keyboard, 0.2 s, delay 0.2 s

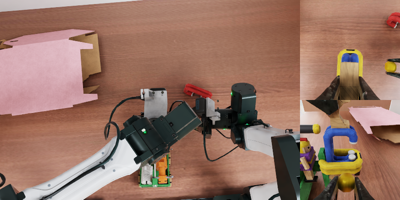R 74 784 215, -98 18 6, 6 1 100, 16. L 0 715 197, -2 85 52, 100 0 3, 16. Camera 909, -1 94 33, 100 1 0

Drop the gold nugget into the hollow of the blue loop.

R> x5 L> f2 x3
